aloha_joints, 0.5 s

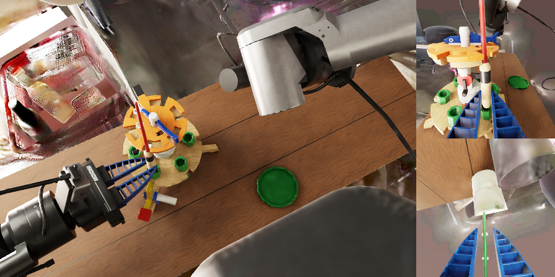R joints -104 -67 104 -115 -68 109 -105, 378 -412 297, 16 -80 -58, 97 2 24, 24. L joints -48 75 -69 -106 5 -38 32, 339 33 276, 11 -99 -11, -99 -12 9, 15. Camera 131 19 878, 32 -16 -93, -45 -89 0
[-0.835, 1.309, -1.198, -1.855, 0.090, -0.670, 0.563, 0.14, -1.822, -1.175, 1.817, -2.000, -1.190, 1.910, -1.828, 0.23]

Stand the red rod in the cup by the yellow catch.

[-0.827, 1.296, -1.204, -1.835, 0.084, -0.676, 0.573, 0.00, -1.822, -1.175, 1.817, -2.000, -1.190, 1.910, -1.828, 0.24]
